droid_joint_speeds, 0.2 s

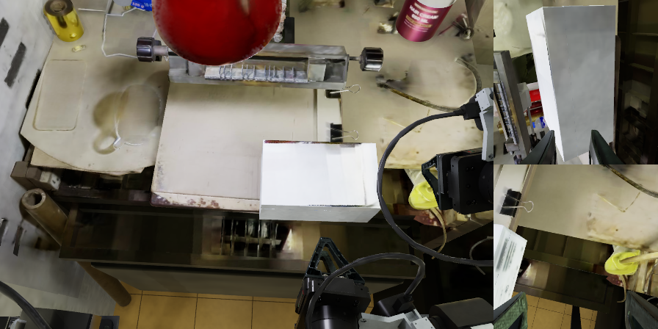R joints 9 50 63 -69 0 -1, 210 -276 231, 55 10 -83, 18 -98 0, 66. L joints -97 121 106 -78 -65 -1, 103 -106 196, 90 -10 -42, -41 7 -91, 24. Camera 3 1 705, 40 -1 -91, -1 -100 1

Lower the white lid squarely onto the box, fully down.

[0.00, 0.00, 0.00, 0.00, 0.00, 0.00, 0.32, 0.00, 0.00, 0.01, -0.01, 0.00, 0.00, 0.76]
